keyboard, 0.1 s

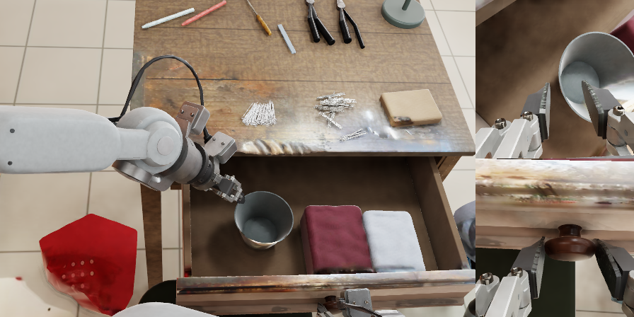R 263 949 363, -7 75 66, 99 -1 11, 45. L 83 897 549, 48 85 20, 77 -31 -56, 29. Camera 1005, 8 81 58, 100 -10 0

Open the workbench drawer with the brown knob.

R> x45 L> a4 r14 s5
